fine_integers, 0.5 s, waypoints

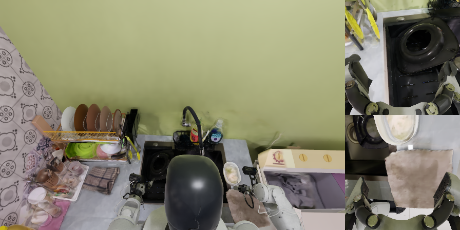R 290 -364 123, 42 12 -90, -3 -99 -15, 120. L 357 241 109, 96 -15 -25, -16 -99 -2, 120. Camera -89 30 1177, 67 3 -74, 3 -100 -2
28988,-36384,12287,-29334,842,-6457,12020,35715,24148,10870,24159,-2186,18657,12020

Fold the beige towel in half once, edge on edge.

28010,-36561,11735,-29532,1156,-5813,12020,35715,24149,10870,24159,-2186,18657,12020
